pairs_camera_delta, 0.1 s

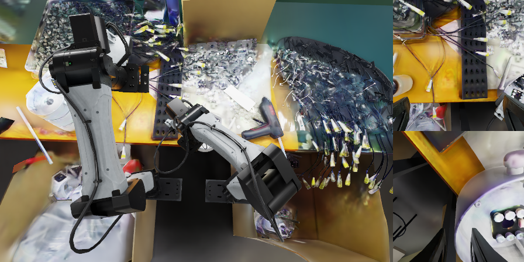R -7 45 787, 0 30 95, 64 -74 23, 27. L -189 -140 597, 2 -15 99, 100 3 -2, 98. Camera 829, 0 -31 -95

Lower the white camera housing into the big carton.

R: position x=+2 y=+5 z=+11 rotation rx=-0.9 ry=+1.0 rz=+0.7 grip=+1 | L: position x=+0 y=+0 z=+0 rotation rx=+0.1 ry=+0.0 rz=+0.0 grip=+1
